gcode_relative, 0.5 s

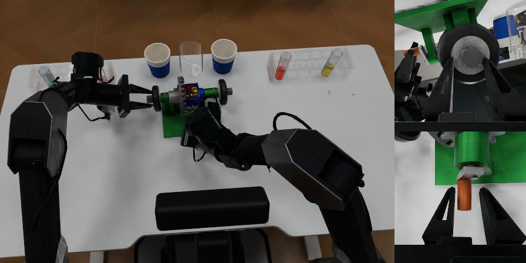R 375 14 49, 61 37 -70, 4 -90 -44, 28. L 474 128 84, 16 -87 -47, 97 5 23, 33. Camera -31 16 819, 47 -2 -88, -7 -100 -1

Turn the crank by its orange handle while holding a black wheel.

T1 G91 G1 X-11.4 Y-9.3 Z14.5 A0.0 B-0.1 C0.0 S29.2
T2 G91 G1 X-4.7 Y21.0 Z10.9 A-0.1 B0.2 C0.0 S32.4
